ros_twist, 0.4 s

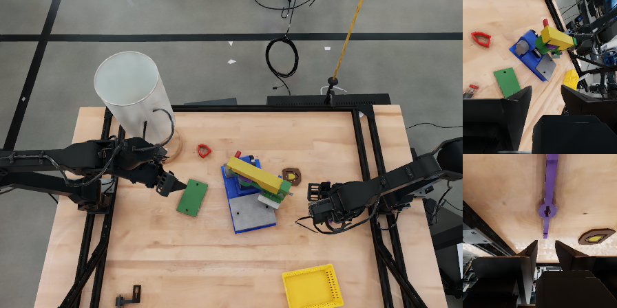R 48 -296 51, 51 -5 -86, 6 100 -2, 27. L 7 172 212, -4 -73 -68, -53 -56 63, 45. Camera -271 15 1049, 40 1 -92, 1 -100 -1

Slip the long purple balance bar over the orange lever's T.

right_twist: {linear: {x: 0.000, y: 0.000, z: 0.000}, angular: {x: 0.00, y: 0.00, z: 0.00}}
right_gripper: {position: 0.026}
left_twist: {linear: {x: -0.014, y: 0.032, z: 0.003}, angular: {x: -0.05, y: -0.30, z: -0.25}}
left_gripper: {position: 0.046}
